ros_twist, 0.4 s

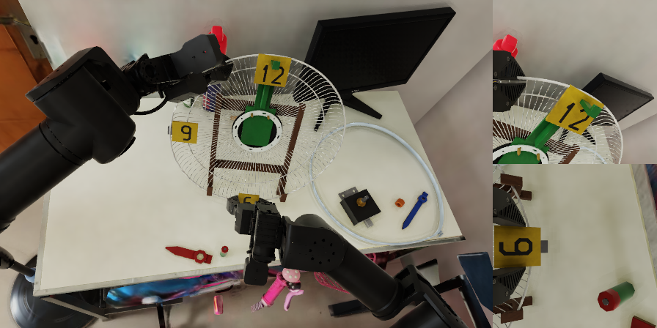R 464 -182 72, 58 -11 -81, 20 98 0, 53. L 660 -118 363, 62 -63 -47, -76 -32 -57, 3. Camera 158 -11 893, 44 -20 -87, -15 -98 14

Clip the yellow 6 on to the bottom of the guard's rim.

right_twist: {linear: {x: 0.036, y: -0.008, z: -0.003}, angular: {x: 0.00, y: 0.00, z: 0.00}}
right_gripper: {position: 0.013}
left_twist: {linear: {x: 0.000, y: 0.000, z: 0.000}, angular: {x: 0.00, y: 0.00, z: 0.00}}
left_gripper: {position: 0.000}
